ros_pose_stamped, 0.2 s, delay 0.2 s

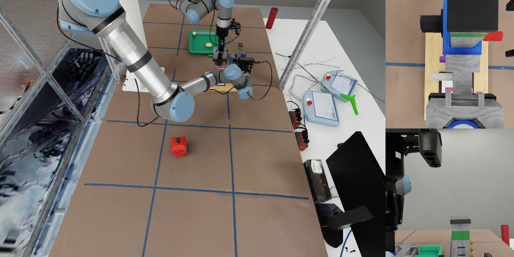R 641 -41 265, -2 100 1, 100 2 0, 47. L 520 10 256, 2 1 -100, 2 -100 -1, 45. Camera 410 -1103 1005, -3 57 -82, 100 6 1
right_pose: {position: {x: 0.6410, y: -0.0408, z: 0.2647}, orientation: {x: -0.490, y: -0.502, z: -0.500, w: 0.508}}
right_gripper: {position: 0.0472}
left_pose: {position: {x: 0.5200, y: 0.0099, z: 0.2559}, orientation: {x: -1.000, y: -0.012, z: -0.011, w: 0.005}}
left_gripper: {position: 0.0452}

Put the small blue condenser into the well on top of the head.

right_pose: {position: {x: 0.6410, y: -0.0408, z: 0.2647}, orientation: {x: -0.491, y: -0.502, z: -0.500, w: 0.507}}
right_gripper: {position: 0.0476}
left_pose: {position: {x: 0.5199, y: 0.0100, z: 0.2415}, orientation: {x: -1.000, y: -0.011, z: -0.011, w: 0.005}}
left_gripper: {position: 0.0052}
